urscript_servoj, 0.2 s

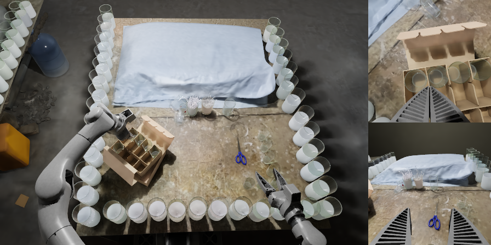R joints -123 -25 56 -144 55 -45 18, 418 -396 264, 88 20 -44, 17 -98 -10, 77. L joints -16 43 87 -74 -39 65 -49, 644 230 183, 19 -20 -96, -76 -65 -1, 0. Camera 76 -12 1361, 48 -2 -88, -2 -100 1
servoj([-2.1412, -0.4423, 0.9786, -2.5115, 0.9596, -0.7785, 0.3228]) # right
rq_move(92) # right
servoj([-0.2734, 0.7573, 1.5200, -1.2878, -0.6858, 1.1319, -0.8634]) # left
rq_move(255) # left

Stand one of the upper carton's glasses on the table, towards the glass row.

servoj([-2.2235, -0.3532, 1.0135, -2.4979, 0.8534, -0.6460, 0.3881]) # right
rq_move(88) # right
servoj([-0.3925, 0.7195, 1.7035, -1.2278, -0.5512, 1.0650, -1.0791]) # left
